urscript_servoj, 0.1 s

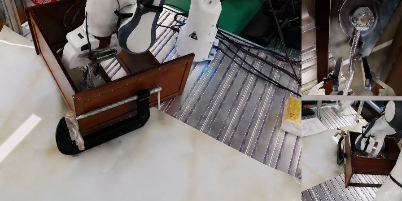R joints 0 14 -24 -153 26 176 -74, 381 -232 49, 12 -13 -98, 93 -34 16, 32. Camera 886 203 776, -57 -22 -79, -49 86 11
servoj([0.0045, 0.2497, -0.4272, -2.6763, 0.4591, 3.0639, -1.2837])
rq_move(154)

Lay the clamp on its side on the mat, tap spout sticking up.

servoj([0.1101, 0.2079, -0.5538, -2.6907, 0.3714, 3.0294, -1.2169])
rq_move(152)
